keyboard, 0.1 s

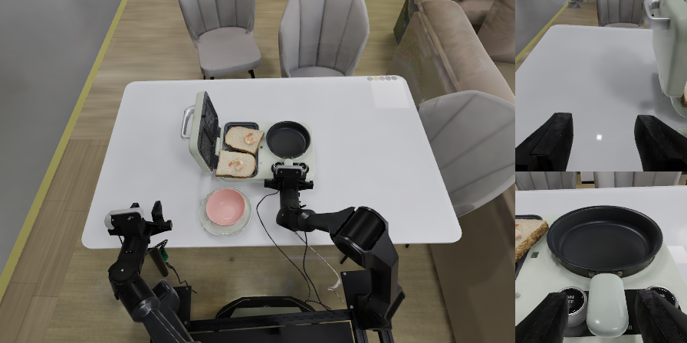R 85 852 497, 4 34 94, 100 1 -4, 46. L -316 738 313, -9 37 92, 100 2 9, 43. Camera 957, -2 87 50, 100 2 0

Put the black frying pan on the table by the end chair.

L> x1
